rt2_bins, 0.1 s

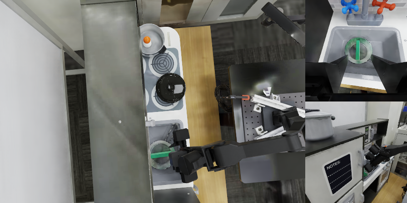R 482 110 108, 56 11 -82, 11 -99 -6, 58. Camera 551 -48 1002, 0 -6 -100, -100 7 0

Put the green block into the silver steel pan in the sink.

0 124 127 135 128 128 128 0
